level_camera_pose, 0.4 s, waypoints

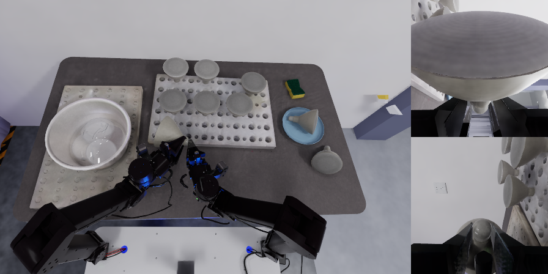R -1 714 321, -29 0 96, 0 100 0, 23. L -26 713 329, 65 1 76, 1 -100 0, 33. Camera 925, 6 90 44, 100 -7 0
R500678330471500596500600500023 L493678332565501576501400500033

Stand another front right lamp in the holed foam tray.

R500678330471500596500600500052 L493678333565501576501400500000
